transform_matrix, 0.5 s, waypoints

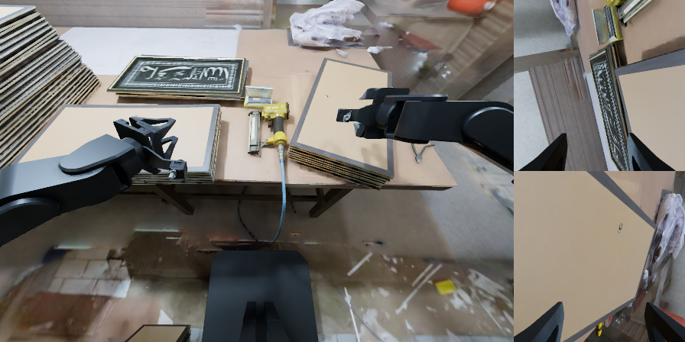R 569 -251 194, 82 1 -58, 58 1 82, 59. L 482 220 209, 89 -33 -31, -25 22 -94, 45. Base. Camera 217 23 481, 51 0 -86, 1 -100 0
right matrix: -0.012 0.579 0.815 0.569 1.000 0.012 0.006 -0.251 -0.006 0.815 -0.579 0.194; gripper: 0.059
left matrix: -0.385 -0.249 0.889 0.482 -0.916 0.221 -0.335 0.220 -0.113 -0.943 -0.313 0.209; gripper: 0.045
base: 0.000 0.000 0.000

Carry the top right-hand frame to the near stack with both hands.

right matrix: -0.017 0.567 0.824 0.571 1.000 0.017 0.009 -0.250 -0.009 0.824 -0.567 0.161
left matrix: -0.386 -0.249 0.889 0.482 -0.916 0.222 -0.335 0.220 -0.114 -0.943 -0.313 0.209
